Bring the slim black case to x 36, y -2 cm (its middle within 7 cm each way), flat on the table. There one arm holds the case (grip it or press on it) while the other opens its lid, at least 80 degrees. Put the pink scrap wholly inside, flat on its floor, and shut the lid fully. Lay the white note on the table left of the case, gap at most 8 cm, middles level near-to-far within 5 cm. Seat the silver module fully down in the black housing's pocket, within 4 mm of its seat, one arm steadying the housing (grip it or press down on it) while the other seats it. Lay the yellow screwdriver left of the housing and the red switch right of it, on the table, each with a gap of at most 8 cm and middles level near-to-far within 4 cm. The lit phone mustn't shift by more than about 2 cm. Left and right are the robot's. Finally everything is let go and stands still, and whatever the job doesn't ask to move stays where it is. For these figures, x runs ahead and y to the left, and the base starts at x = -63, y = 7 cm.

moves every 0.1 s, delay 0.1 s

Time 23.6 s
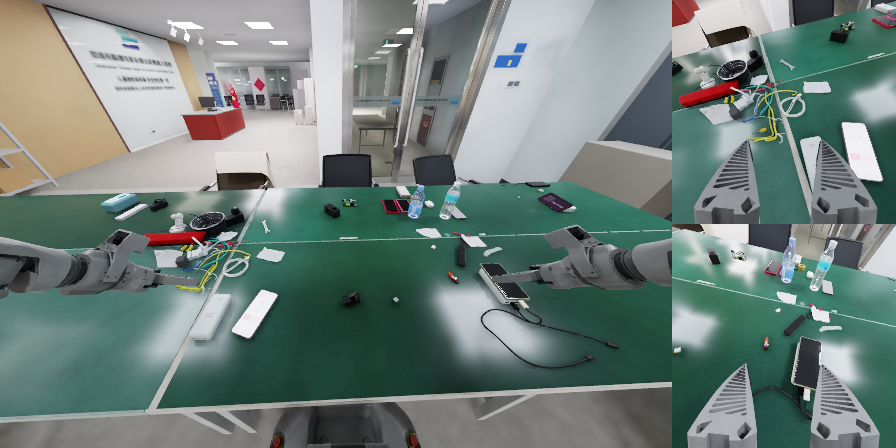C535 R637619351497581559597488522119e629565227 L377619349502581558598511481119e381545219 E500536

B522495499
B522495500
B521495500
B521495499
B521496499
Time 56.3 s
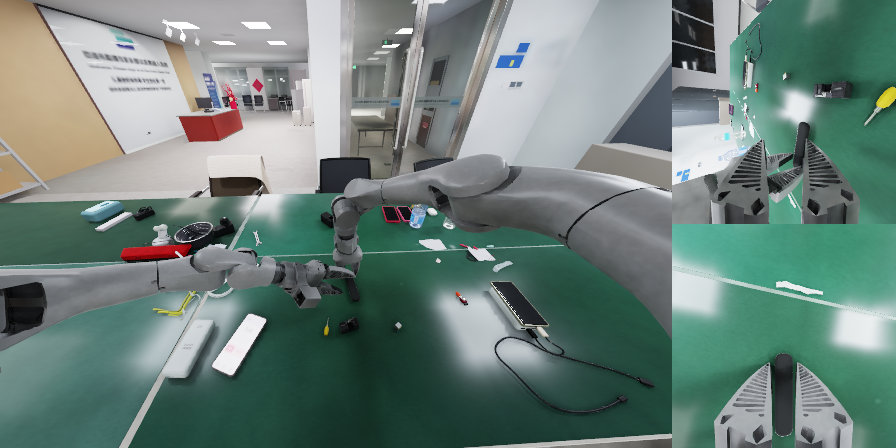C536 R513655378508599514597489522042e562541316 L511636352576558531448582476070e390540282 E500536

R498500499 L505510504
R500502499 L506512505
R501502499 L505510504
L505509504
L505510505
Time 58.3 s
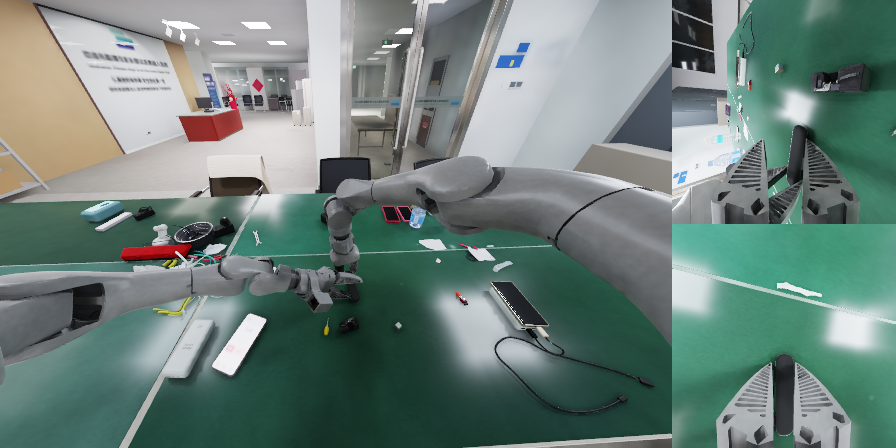C536 R513654378512598515596485522036e557541316 L518647356576557531448582476070e397548289 E500536

R501500500500500500492 L500500502
R500501499500500500492 L500500502
R500501500500500500495
R500500500500500500495
R500500500500500503506 L501500501
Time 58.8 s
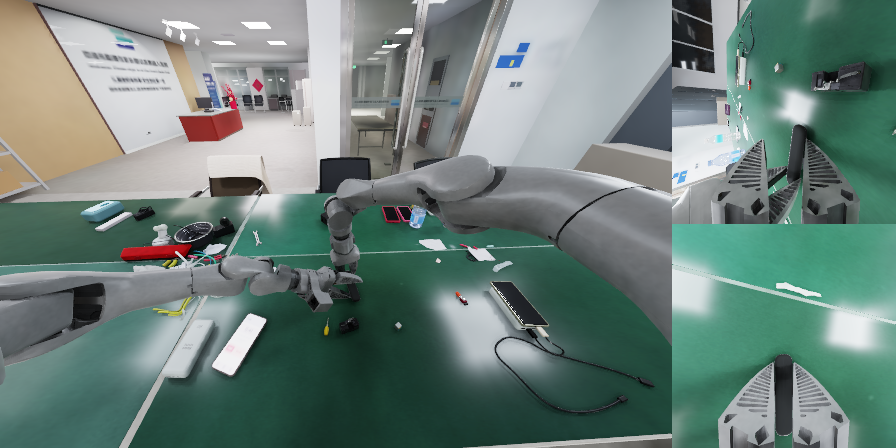C536 R513654378512598515596485522030e558540316 L518647356576558531448582476070e398548289 E500536

R500500500499500505500 L502500501
R501498500497500511500
R501498500496499516500
R500498500498500511500
R500498500498501510500
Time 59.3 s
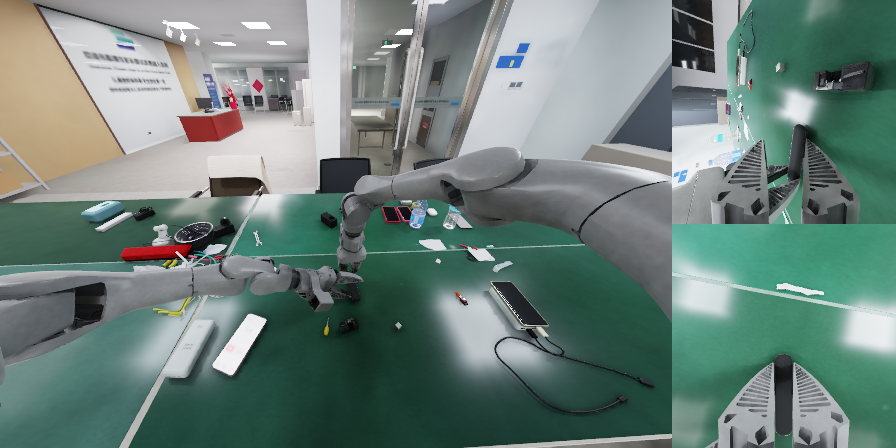C535 R513654378496599512597501522030e568538317 L518647357576557531448582476070e398548289 E500536

R499498499497500512500 L500502500
R499497499497500512500 L500503500
R499498499497500512500 L500503500
R499498499497500513500
R500498500497500513500
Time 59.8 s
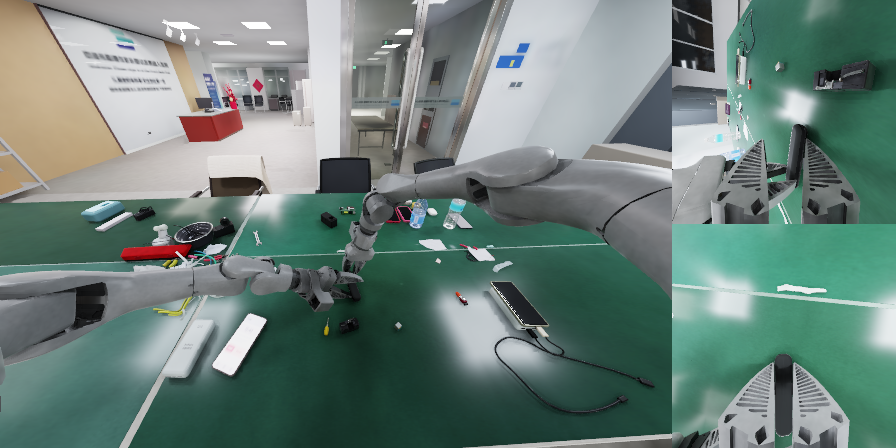C536 R514653378476597507595522522030e578538316 L518647357576558531448582476070e398548289 E500536

R500499500497500513500
R500499500497500513500
R501499500497501513500
R501499500497501512500
R501500500496500512500
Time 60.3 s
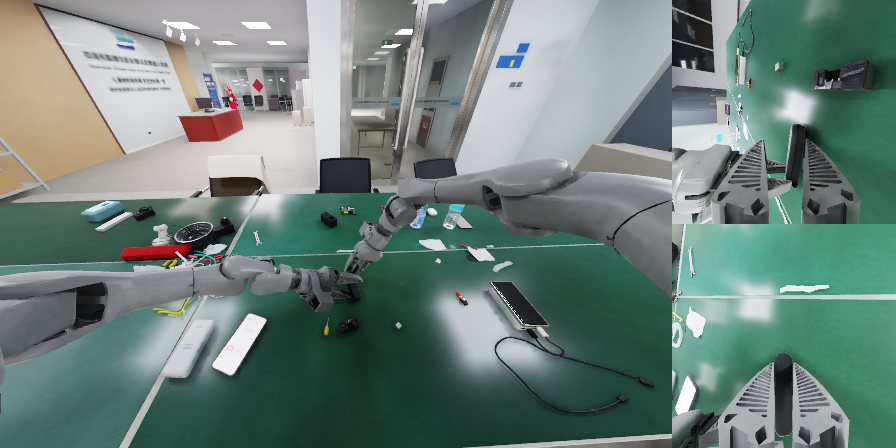C536 R514652378455589503588544521030e584542313 L518647357576558531448582476070e398548289 E500536

R500500500497500512500e493519497
R500502499498500506500
R499502498
R498501499
R498501499
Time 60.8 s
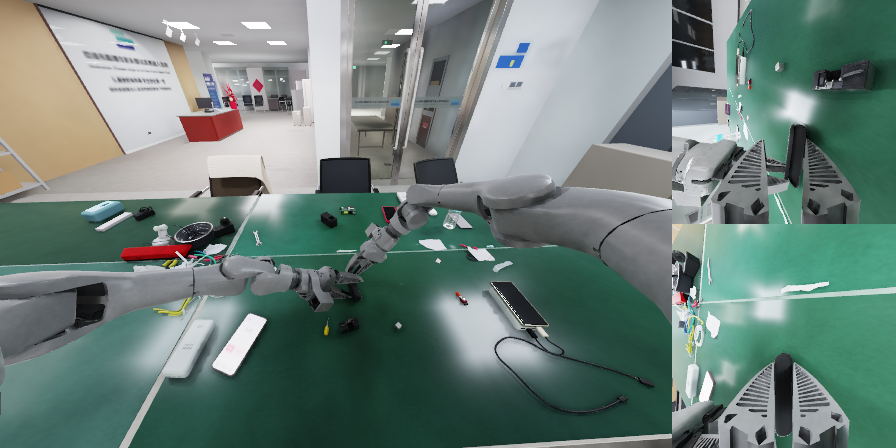C536 R515652378444583500582555519030e582547312 L519647357576557531448582476070e398548289 E500536

R499501499
hold
hold
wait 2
L498500499499499501500
L495498499499499502500
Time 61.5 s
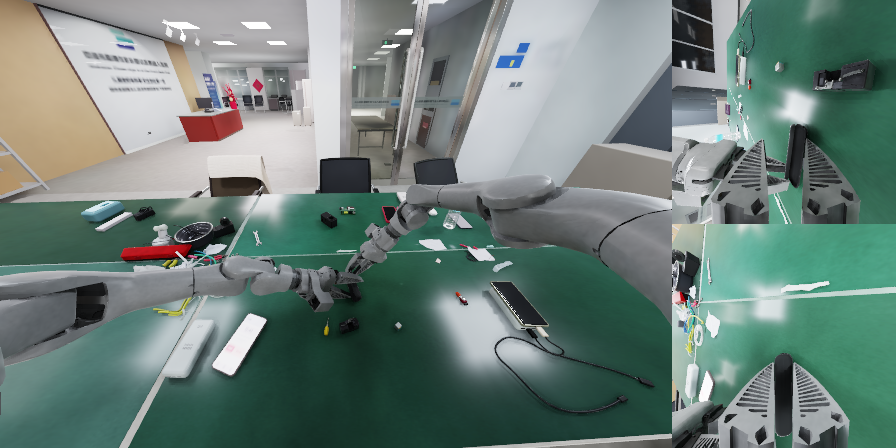C536 R515652378444583500582555519030e582548312 L518647357575558531447582476070e398548289 E500536

L498494501498499505500
L502490504496499507500
L510491507497500506500
L515495508499500504500
L513501506
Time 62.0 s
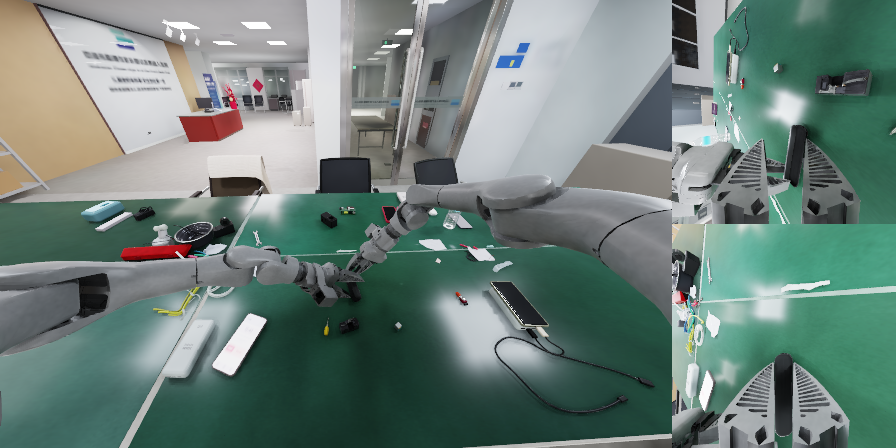C536 R514652378444583499581555519030e582548312 L519646356569566528440575471070e399546291 E500536

L509506505
L504508503
L503507501
L501505502
L501504501
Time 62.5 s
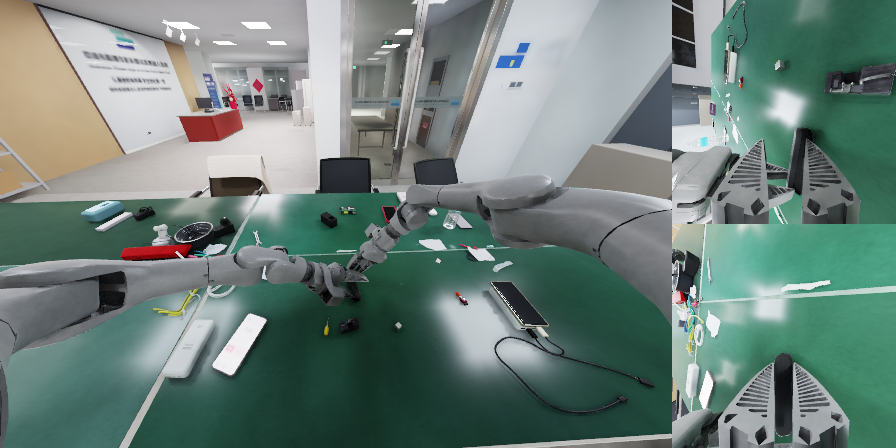C536 R514652378444583499581555519030e582548312 L523648358569567529440574471070e402547294 E500536

L500504501
L499504501
L499504500
L498504500
R500501500500500500514 L498504500
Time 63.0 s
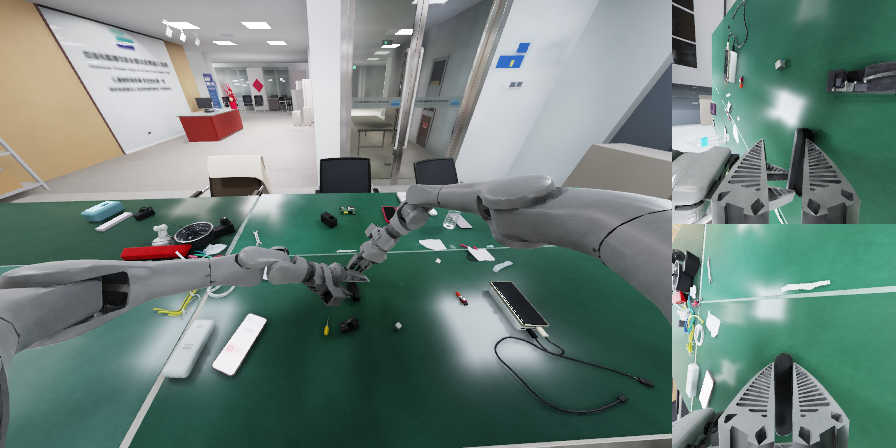C536 R514652378444583499581555519030e582548312 L523649358569566529440575471070e402548294 E500536

R500501500500500500505 L498504500
R500500501 L498504500
L499504500
L499503500
L498503500
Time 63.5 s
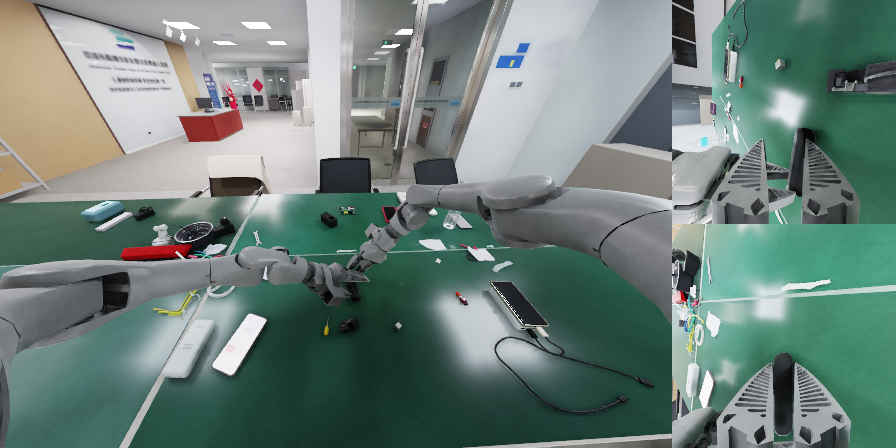C536 R514652378444583499581555519034e582547313 L524649358569566529440575471070e402548294 E500536

L498503500
R501501501502500493506 L498503500
R502501501503500486506 L498503500
R502499501504500484508 L498503500
R502499502504500483506 L498503500
R501498501504499482500 L498503500
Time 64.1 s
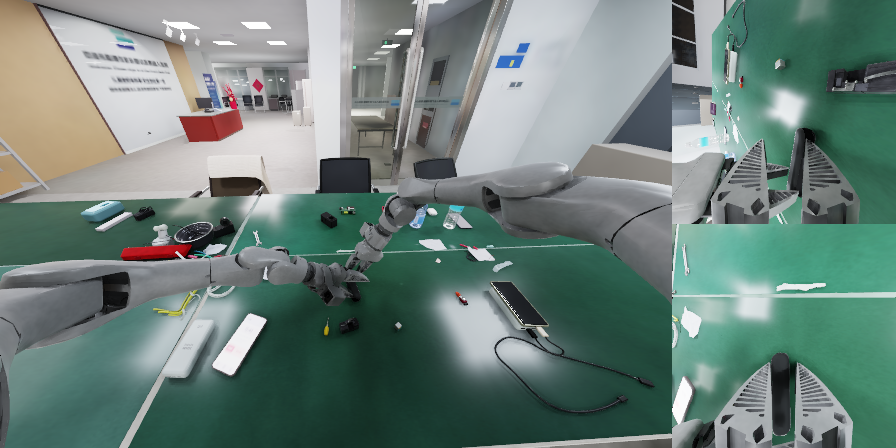C536 R515653378461592503591537520043e583543314 L524649358569566529440575471070e402548294 E500536

R499499501505499481500 L498503500
R503499500503499489500 L498503500
R507497501500499497500 L498503500
R514497502 L498503500
R513497502 L498503500
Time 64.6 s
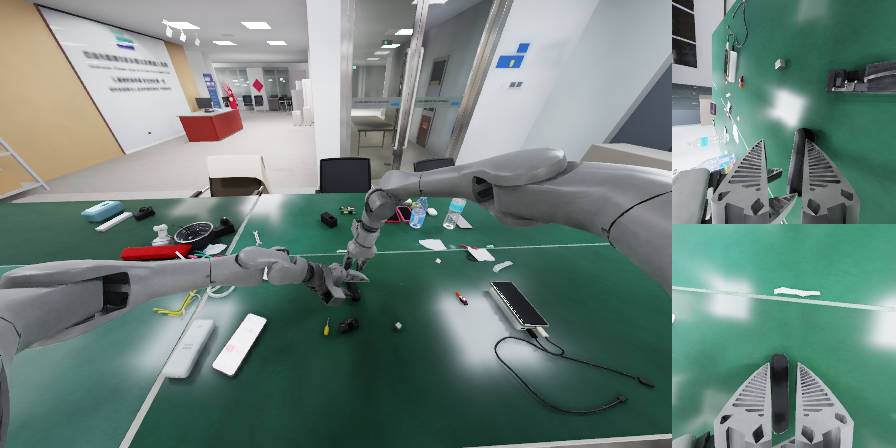C536 R516650379479597508596519522044e580538316 L524649358569566529440575471070e402548294 E500536

R513498501 L498503500
R514500501 L498503500
R514501501 L498503500
R513502501 L498503500
R512502501 L498503500
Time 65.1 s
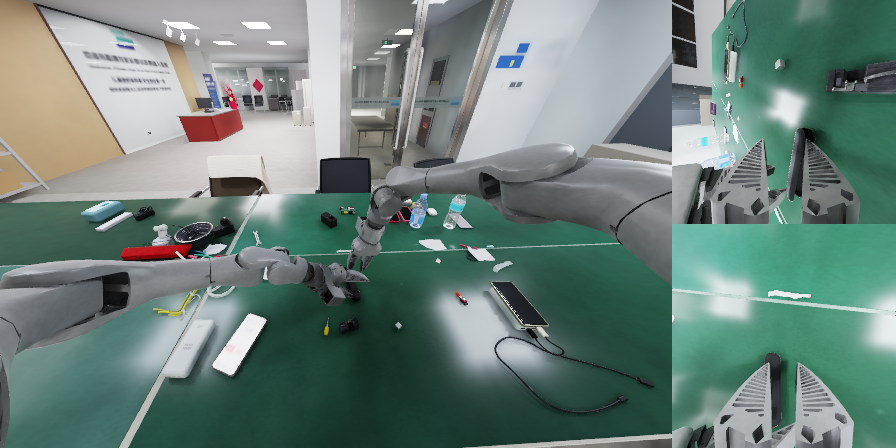C536 R520649380479597508596519522044e582537315 L524649358569566529440575471070e402548294 E500536

R512503501 L498503500
R511504501 L498503500
R510504501 L498503500
R508504500 L498503500
R508504499 L498503500
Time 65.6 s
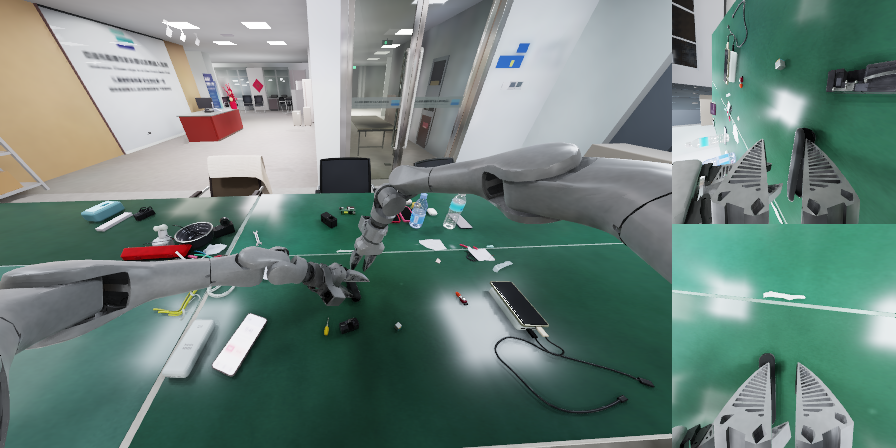C536 R523648381479597508596519522044e583536315 L524649358569566529440575471070e402548294 E500536

R507504499 L498503500
R506504499 L498503500
R506502499 L498503500
R507501499 L498503500
R505497500 L498503500
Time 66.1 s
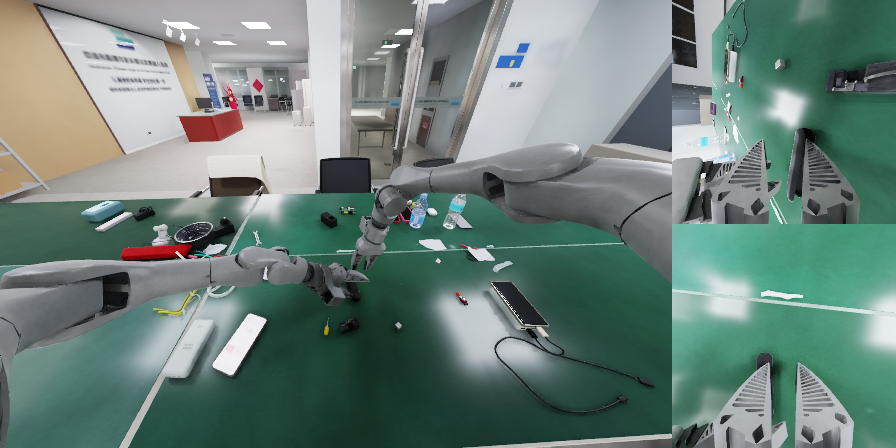C536 R524649381479598508596519521044e583536315 L524649358569566529440575471070e402548294 E500536

R505495499 L498503500
R504497499 L498503500
R503497501501500499496 L498503500
R503497501502500498500 L498503500
R503496503502500497500 L498503500
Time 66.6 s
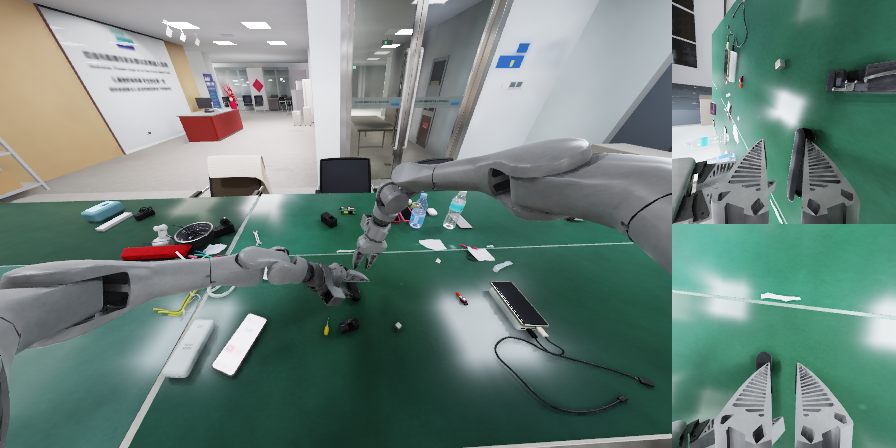C536 R525646381480598509596517522042e584535315 L524649358569566529440575471070e402548294 E500536

R503498502 L498503500
R502498502501500499495 L498503500
R503498501501500498495 L498503500
R503497502502501498500 L498503500
R502498502 L498503500
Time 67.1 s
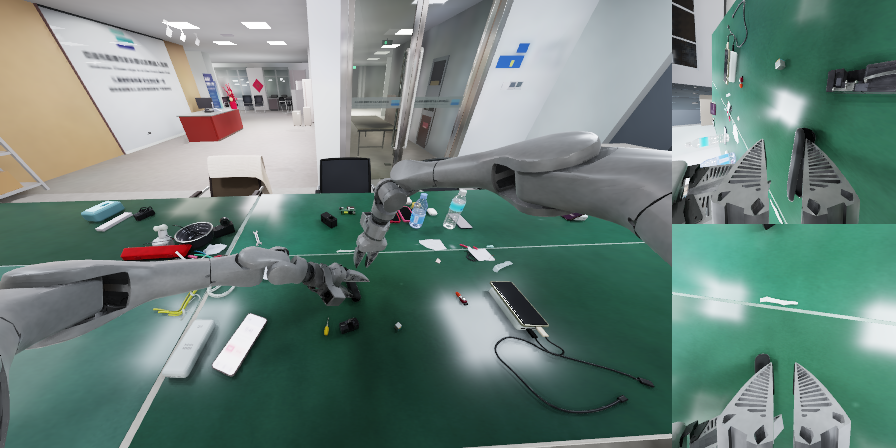C536 R526644382484598512597514522035e585533315 L524649358569566529440575471070e402548294 E500536

R503498501501500499500 L498503500
R504499501 L498503500
R503499501501500498500 L498503500
R503499501 L498503500
L498503500
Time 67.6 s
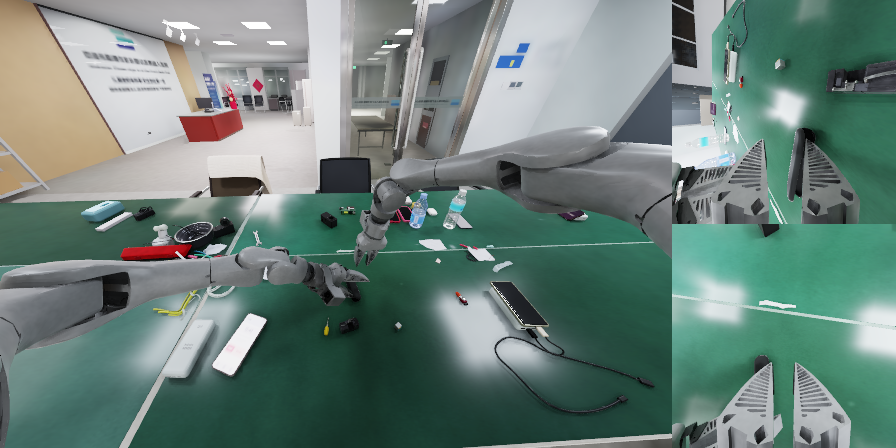C536 R526643383485598514597511523035e587531315 L524649358569566529440575471070e402548294 E500536

R502500501500500499495 L498503500
R503500501501500499495 L498503500
R503499501 L498503500
R504499501501501498500 L498503500
R504499502 L498503500
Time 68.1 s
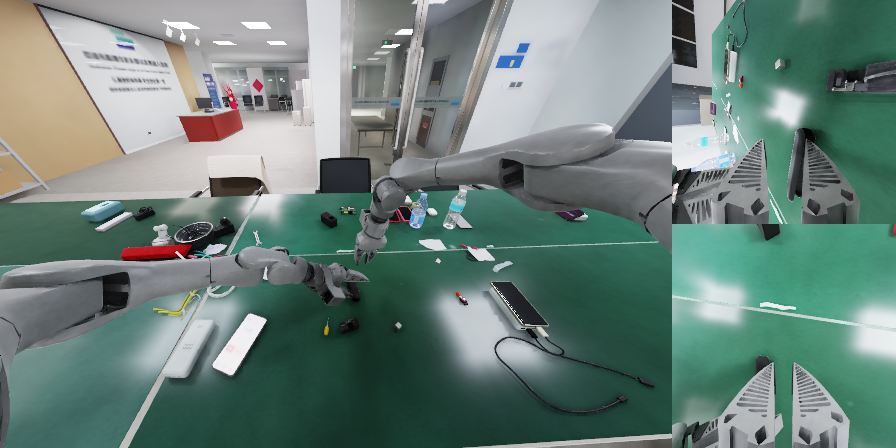C536 R526642383486598515597510523030e587530315 L524649358569566529440575471070e402548294 E500536

L498503500
R502500501501500499500 L498503500
R502499501 L498503500
R503500500 L498503500
R503501500 L498503500
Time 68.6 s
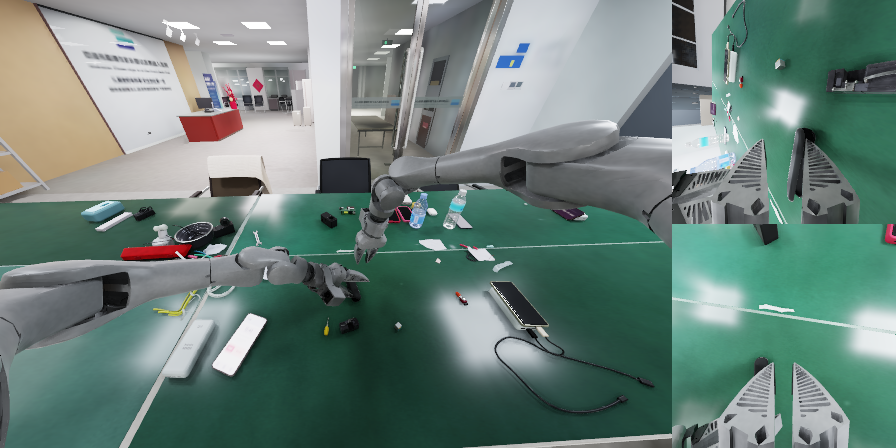C536 R527640384488598517597508522030e587529315 L524649358569566529440575471070e402548294 E500536

R502502500 L498503500
R502502500 L498503500
R502502500 L498503500
L498503500
L498503500
L498503500
L498503500
L498503500
L498503500
L498503500
L498503500
L498503500
R496503498499500500500 L498503500
R492505496498499501500 L498503500
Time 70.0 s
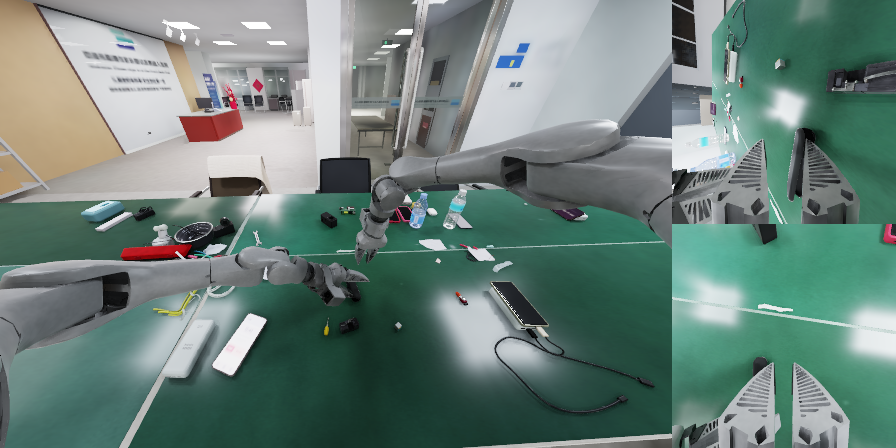C536 R527641384488598517597508522030e587530315 L524649358569566529440575471070e402548294 E500536

R488508493497498502505 L498503500
R486509492497498503505 L498503500
R489507493498499502500 L498503500
R488506494498499502506 L498503500
R485506494497498503505 L498503500
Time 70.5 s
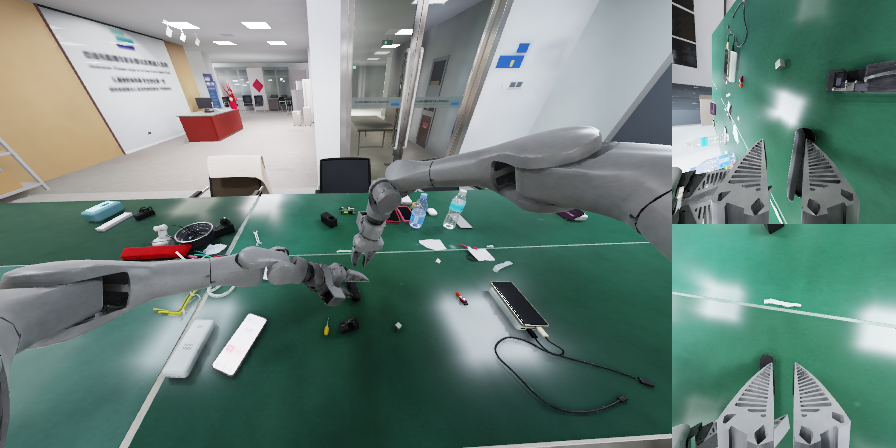C536 R523644382486598513597511523035e584532315 L524649358569566529440575471070e402548294 E500536

R486505493497498503500 L498503500
R487506494498499503506 L498503500
R485506494497499503506 L498503500
R488505494498498502500 L498503500
R490507495498498502500 L498503500
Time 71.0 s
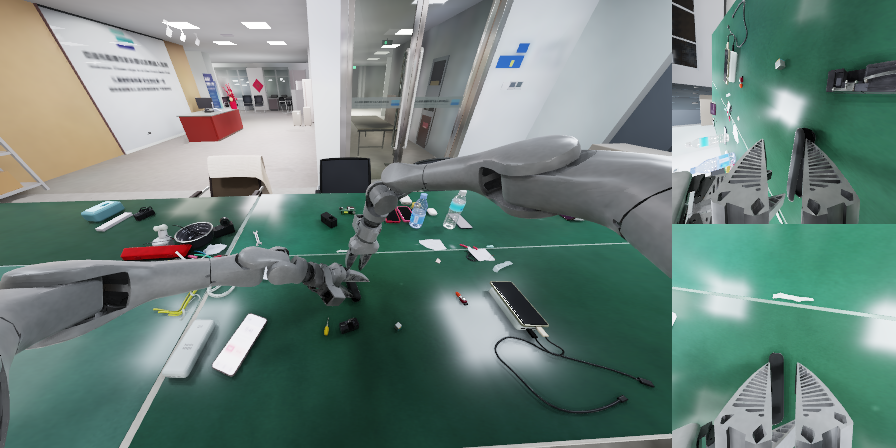C536 R518646379482598509596516524043e581534316 L524649358569566529440575471070e402548294 E500536

R491510496 L498503500
R493512497 L498503500
R495512498 L498503500
R497511499 L498503500
R497510499 L498503500
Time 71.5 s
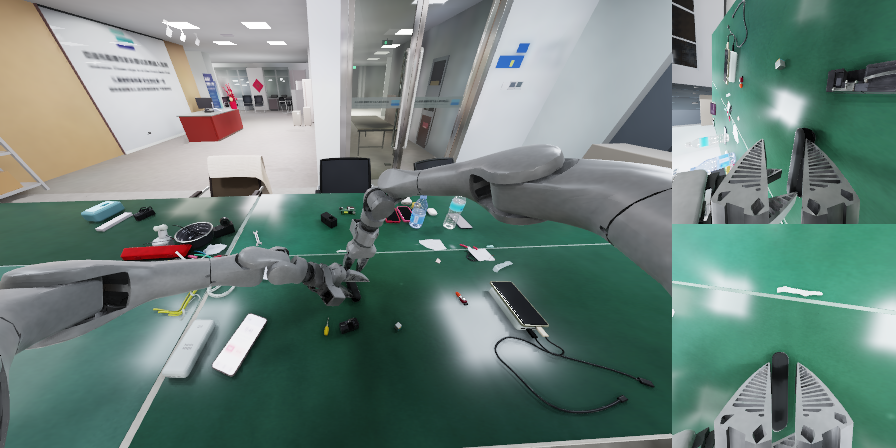C536 R516650378480598507595517525043e578537316 L524649358569566529440575471070e402548294 E500536

R501503500 L498503500
R505497501 L498503500
R507494501 L498503500
R509494502 L498503500
R510496502 L498503500
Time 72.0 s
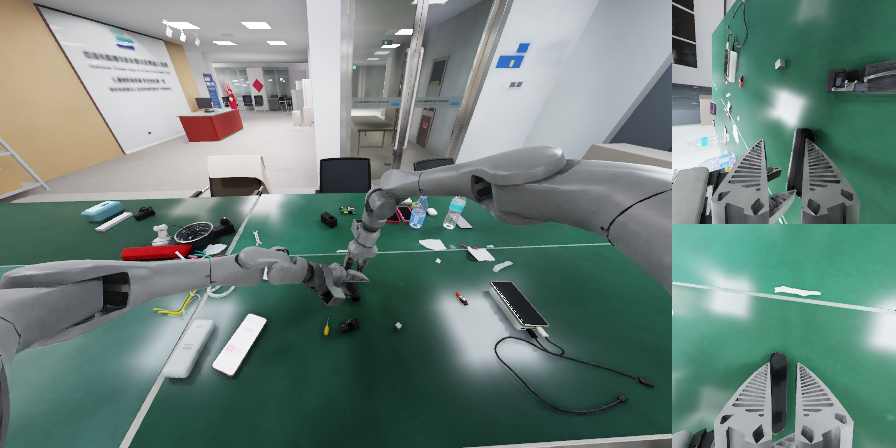C536 R517650378480598507595518524044e579537316 L524649358569566529440575471070e402548294 E500536

R510497502 L498503500
R510499502 L498503500
R509500501 L498503500
R509501501 L498503500
R508501501 L498503500
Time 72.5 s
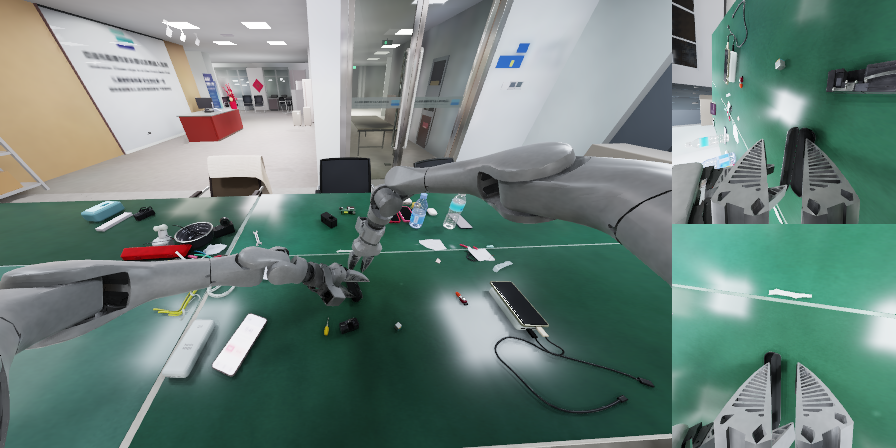C536 R520649379480598507595518525044e581536316 L524649358569566529440575471070e402548294 E500536

R506502501 L498503500
R505502501 L498503500
R505502500 L498503500
R504502499 L498503500
R504502499 L498503500
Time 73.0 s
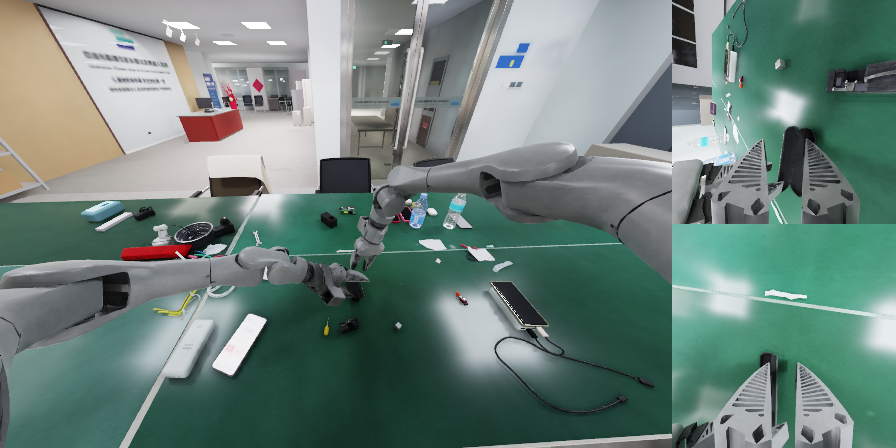C536 R523649380480598508595518525044e582536315 L524649358569566529440575471070e402548294 E500536

R502502499 L498503500
R502501499 L498503500
R502499499 L498503500
R503496499 L498503500
R503494499 L498503500
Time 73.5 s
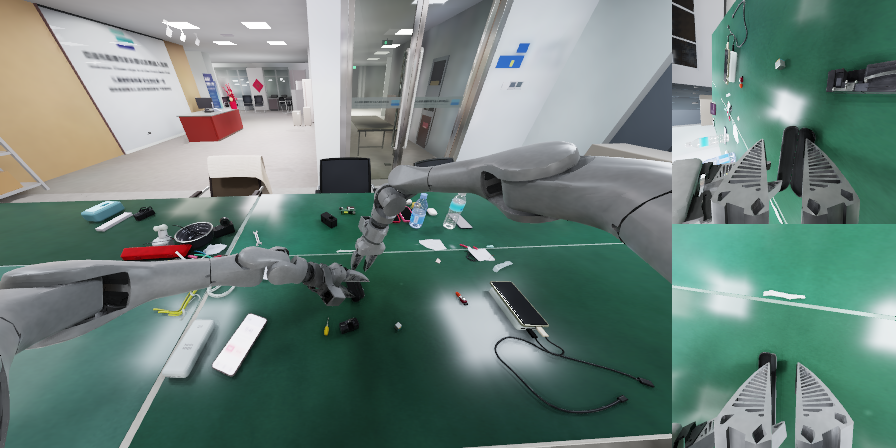C536 R524648380480598508595518525044e582536315 L524649358569566529440575471070e402548294 E500536

R503493501501500499500 L498503500
R503492503503500497500 L498503500
R503490505504500496495 L498503500
R502488506505500496495 L498503500
R501492504503500498492 L498503500
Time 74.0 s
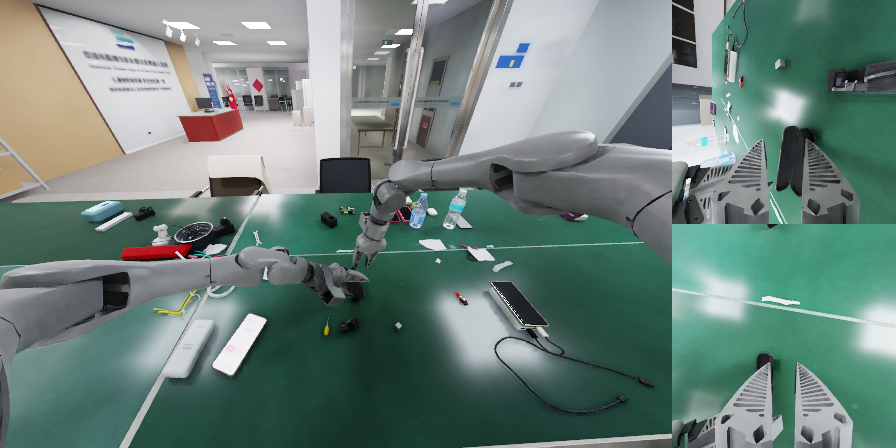C536 R526644382485598512596512525040e585532315 L524649358569566529440575471070e402548294 E500536

R501493503502500498492 L498503500
R502493504503500497493 L498503500
R500495502 L498503500
L498503500
L498503500
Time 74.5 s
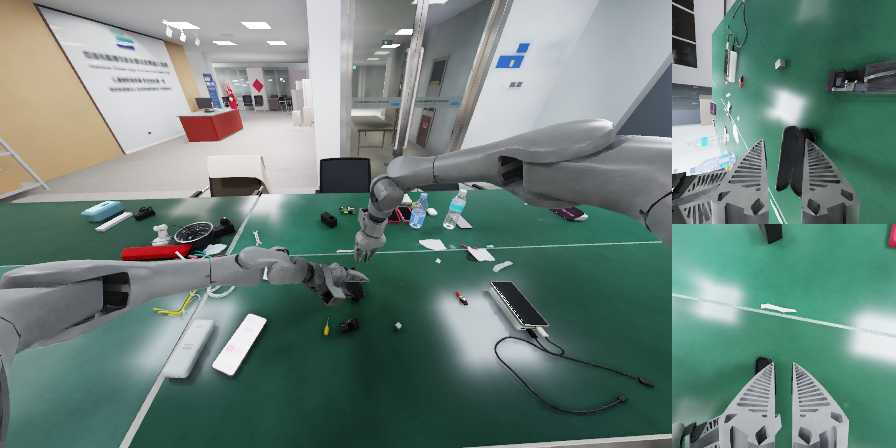C536 R526641384488598517596507525029e587529315 L524649358569566529440575471070e402548294 E500536

L498503500
L498503500
L498503500
L498503500
L498503500
L498503500
L498503500
L498503500
L498503500
L498503500
R517502510501505500500e507501498 L498503500
R563503530504518499500e526500491 L498503500
R621503546508533497500e548499480 L498503500
R664502543510542495500e560499468 L498503500
R605501521506527497500e537500478 L498503500
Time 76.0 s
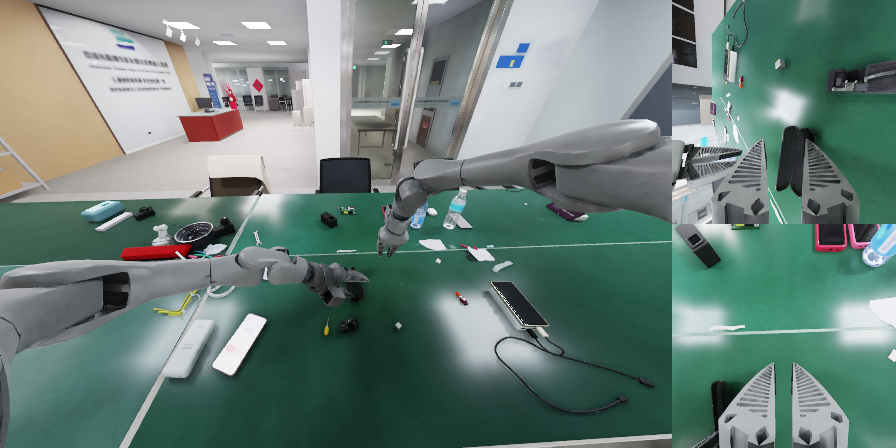C536 R560642396498596526600503494029e598529310 L524649358569566529440575471070e402548294 E500536

R605501505505526497500e534501475 L498503500
R623503494505531497500e538502469 L499503499
R606504488504526497500e531502473 L498503499
R543500494502511499500e513501488 L498503500
R508499500 L499503499
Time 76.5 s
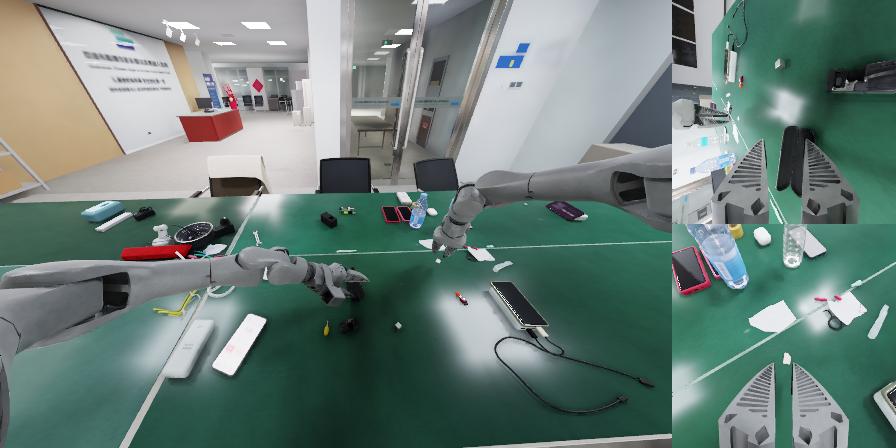C536 R612643397517594531587500451029e616529297 L523649358569566529440575472069e402548294 E500536

R498500502 L499502499
R497500502 L499502499
R498499503 L499503499
R498499503 L499503499
R498500502 L499502499
R498501501 L499502499
L499503499
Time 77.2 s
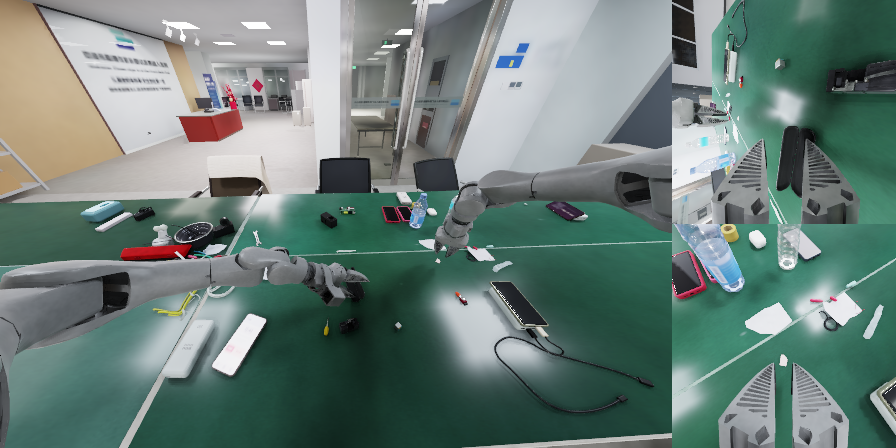C535 R614643397518594531586500450029e616529296 L523649358569566529440575471069e402548294 E500536

L499503499
L499502499
L499502499
L499503499
L499503499
R501506501500502500500 L499502499
R502511502500505500500 L499502499
R502508502500504500500 L499502499
R502508502500503500500 L499503499
R503509503500504500500 L499503499
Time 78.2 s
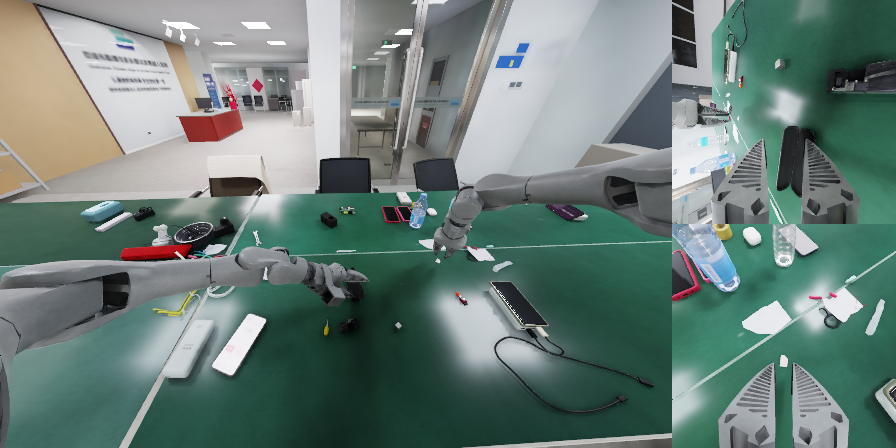C535 R614645397519594530584500446029e615531297 L523649358569566529440575471069e402548294 E500536

R503510503500505499500 L499502499
R502508502500503499500 L499502499
R501508502500503500500 L499503499
R501507502500503500500 L499503499
R502507502500503500500 L499502499
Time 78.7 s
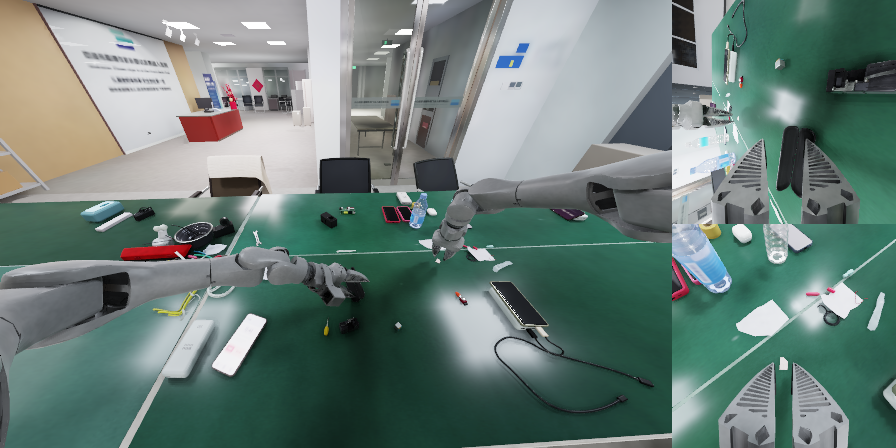C535 R615649398521594529581500441029e613534299 L523649358569566529440575471069e402548294 E500536

R502506502e497511501 L499502499
R502506502e497511501 L499503499
R506510497 L499502499
R505507499 L499502499
R501505502 L499503499
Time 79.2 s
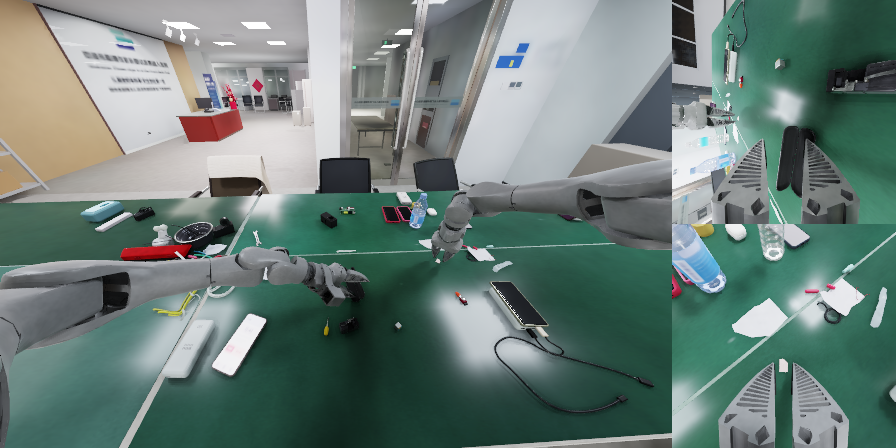C535 R616652399521594528579501439029e611538300 L523649358569566529440575471069e402548294 E500536

R501504502 L499503499
R501504502 L499502499
R501503501 L499502499
R501503501 L499503499
R501503502 L499502499
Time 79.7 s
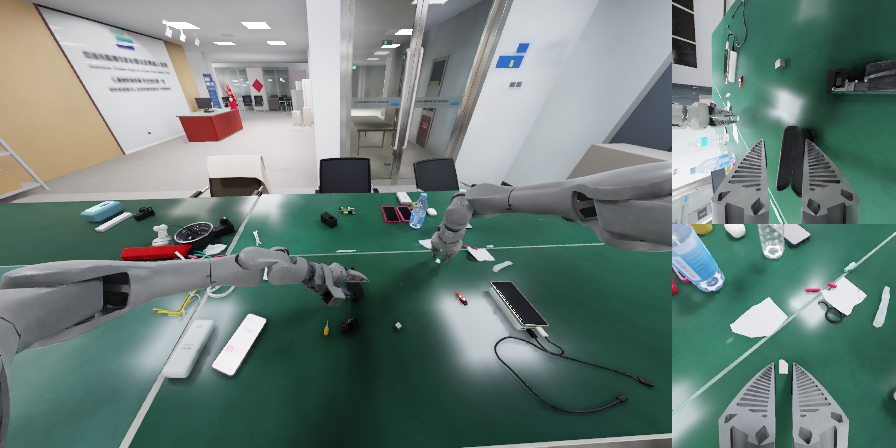C535 R616654399521594528579501439029e610539300 L523649358569566529440575471069e402548294 E500536

R502503502 L499502499
R501503502 L499503499
R501503501e498508500 L499502499
R501503501e499508500 L499502499
R505506497 L499503499
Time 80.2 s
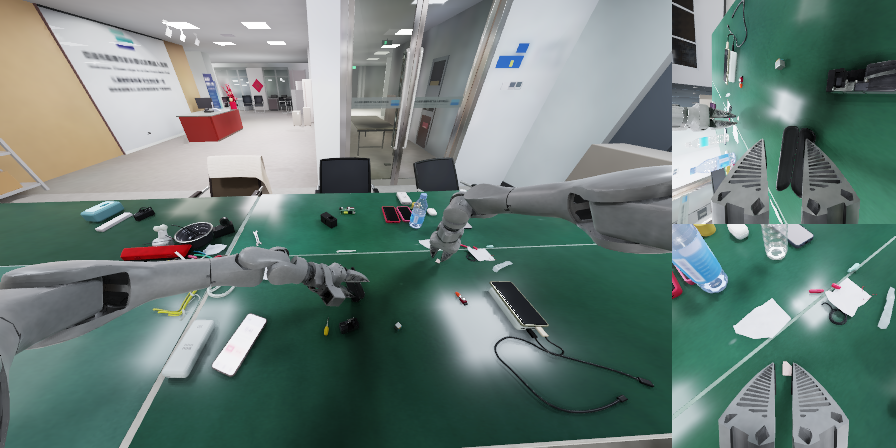C535 R615654401521593529579502439029e610540301 L523649358569566529440575471069e402548294 E500536

R504504499 L499503499
R502503501 L499502499
R501503501 L499502499
R501503502 L499502499
R501502502 L499502499
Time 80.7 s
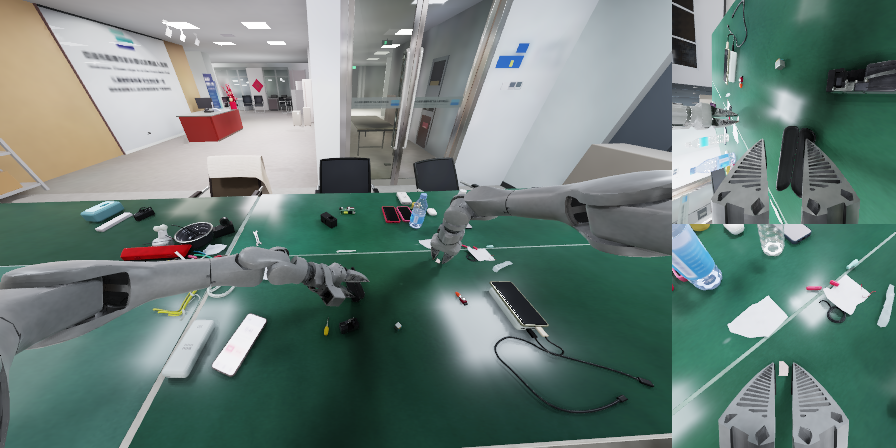C535 R616656400521594528579501439029e609542300 L523649358569566529440575471069e402548294 E500536

R501502501 L499503499
R501502501 L499503499
R501502501 L499502499
R501502501 L499502499
R501502501 L499502499
R501502501 L499502499
R501502501 L499503499
R501502501 L499502499
R501502501 L499502499
R501502501 L499502499
R501502501 L499503499
R501502501 L499502499
R501502501 L499502499
R501502501 L499503499
R501502501500501499495 L499502499
R501502501500501499495 L499502499
R501502501500500500495 L499502499
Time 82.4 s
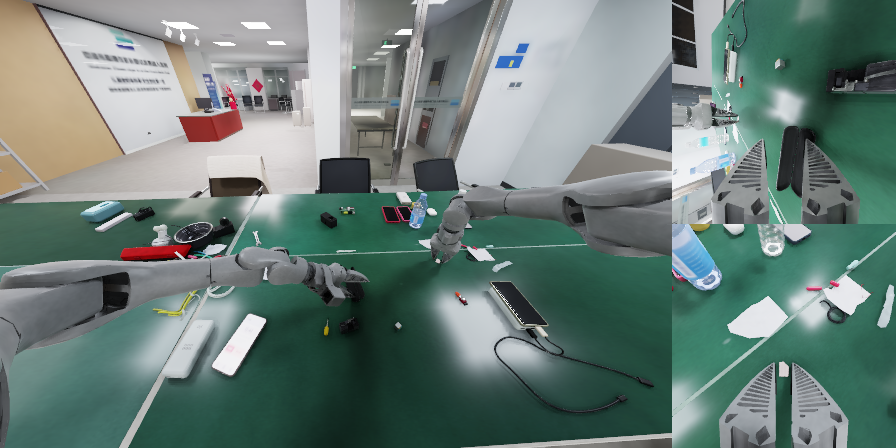C535 R616656400522594528579500439026e609542301 L523649358569566529440575472069e402548294 E500536

R502502500500500500495 L499502499
R502502500500500500495 L499502499
R501502500500500500495 L499502499
R501502500500500500495 L499502499
R500502500500500500495 L499502499
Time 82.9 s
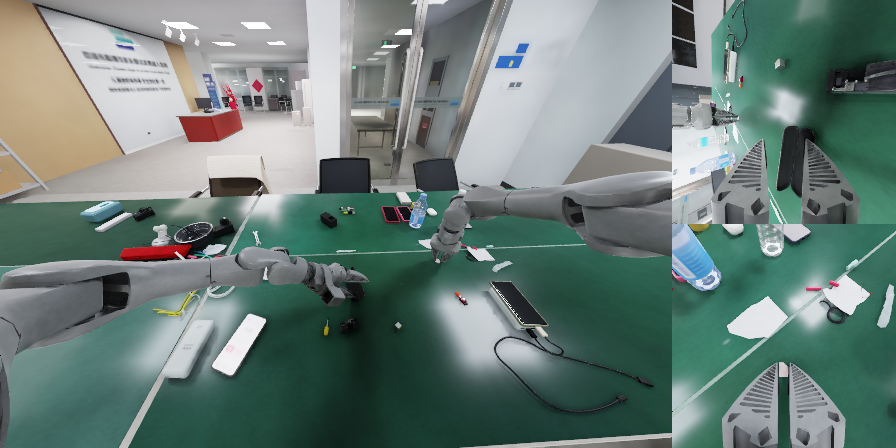C535 R617656400522594528579500438015e609542301 L523649358569566529440575472069e402548294 E500536

R500501500500500500495 L499502499
R500501500500500500495 L499502499
R500499500500500500495 L499502499
R499497501500500500495 L499502499
R500492501500499500495 L499502499
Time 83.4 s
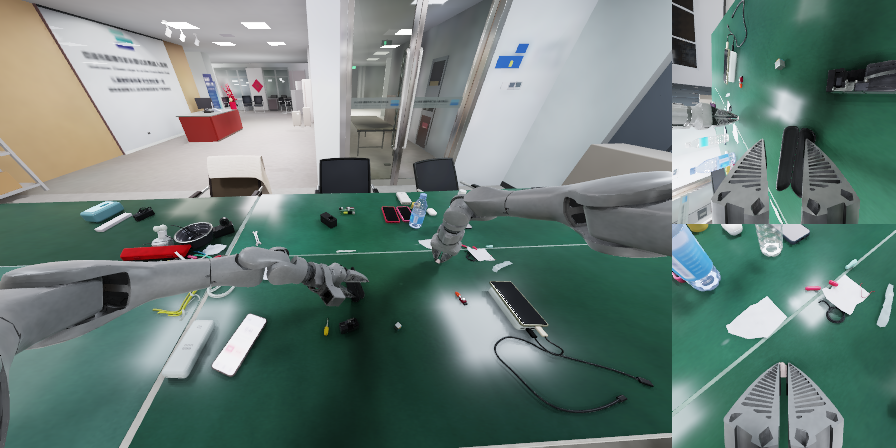C535 R617656400521594528579501438010e609542301 L523649358569566529440575472069e402548294 E500536

R500488501500500500509 L499502499
R501485501 L499502499
R500484501 L499502499
R500488502 L499502499
R500488502 L499502499
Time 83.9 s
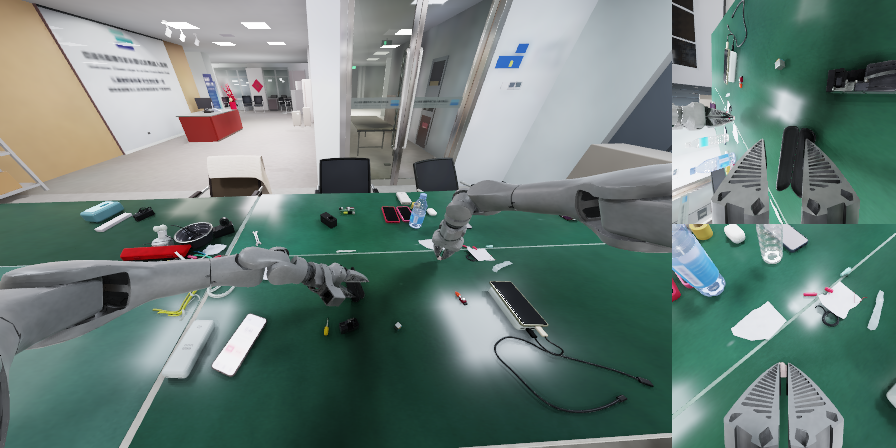C535 R617650400522594528579500438011e611539300 L523649358569566529440575472069e402548294 E500536

R499486501 L499502499
R499489502 L499502499
R499490502 L499502499
R499488501 L499502499
R498491501 L499502499
